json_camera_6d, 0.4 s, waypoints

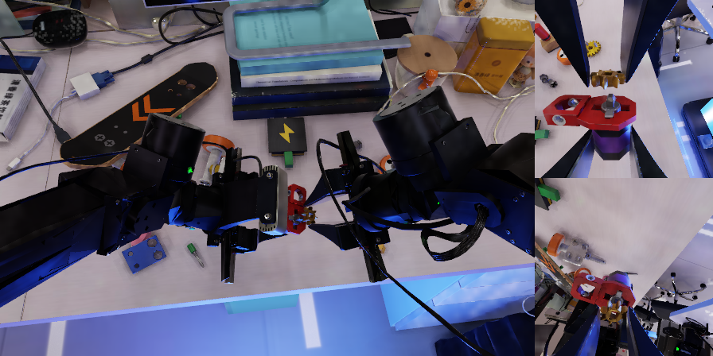R 57 46 514, -61 22 76, 20 97 -12, 22. L 14 59 554, 81 22 55, -4 95 -32, 29. Camera 605, 0 -49 -87
{"right": {"position": [0.057, 0.046, 0.514], "rotation": [0.769, -0.081, 0.635, 0.202, 0.972, -0.121], "gripper": 0.022}, "left": {"position": [0.014, 0.059, 0.554], "rotation": [0.589, -0.235, -0.773, -0.038, 0.948, -0.317], "gripper": 0.029}}

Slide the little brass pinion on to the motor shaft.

{"right": {"position": [0.052, 0.048, 0.515], "rotation": [0.782, -0.068, 0.620, 0.199, 0.969, -0.144], "gripper": 0.000}, "left": {"position": [0.014, 0.058, 0.553], "rotation": [0.587, -0.236, -0.774, -0.037, 0.948, -0.317], "gripper": 0.000}}
